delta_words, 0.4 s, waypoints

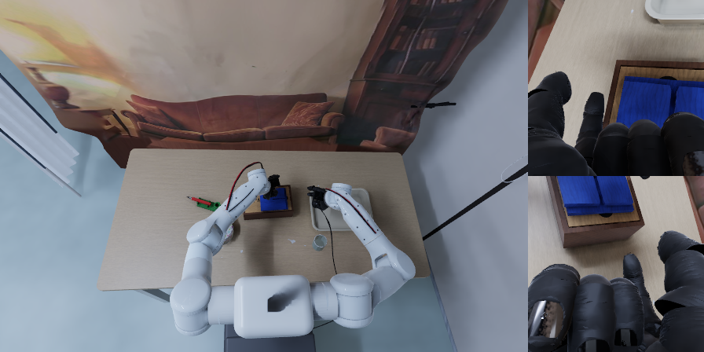R 206 1233 623, -54 24 80, -14 -97 20, 32, tips 5 -129 190, 5 -169 193, -6 -135 119, 4 -134 105, 26 -135 103. L 67 1271 708, 51 23 83, -12 97 -20, 31, tips 13 133 192, 18 174 190, -2 143 106, 14 142 90, 39 133 86. Camera 1410, 0 87 50, 100 0 0

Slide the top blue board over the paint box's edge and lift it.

R tipaway 0 open 3t500500500i500500500 L right 1 down 20 near 14 tipaway 0 open 3t500500500i500500500
